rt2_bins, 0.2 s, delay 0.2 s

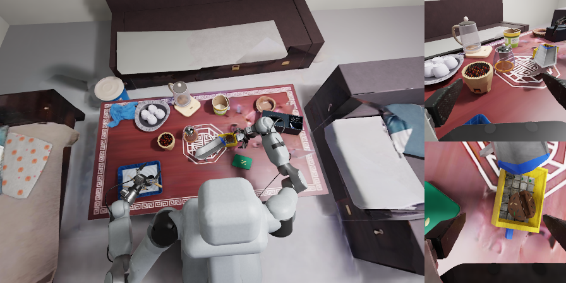R 514 -157 104, 9 44 -90, 95 25 21, 100. L 338 372 218, 82 -51 -26, -53 -85 0, 100. Camera 0 40 1411, 37 -2 -93, -7 -100 0

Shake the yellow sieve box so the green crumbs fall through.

0 136 129 124 129 138 121 0 128 128 128 128 128 128 0
